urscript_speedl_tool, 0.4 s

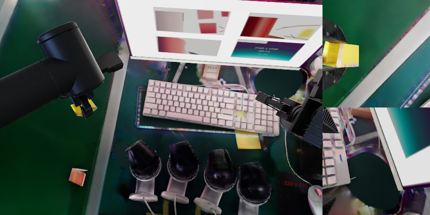R 346 790 338, -9 80 59, 92 30 -27, 107. L -235 773 313, -15 99 0, 58 9 -81, 44. Camera 839, 0 93 37, 100 0 0

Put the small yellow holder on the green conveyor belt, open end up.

speedl(in_tool([0.000, 0.000, 0.000, 0.00, 0.00, 0.00]), a=5) # right
rq_move(0) # right
speedl(in_tool([-0.101, 0.036, 0.029, -0.06, -0.80, 0.48]), a=5) # left
rq_move(182) # left
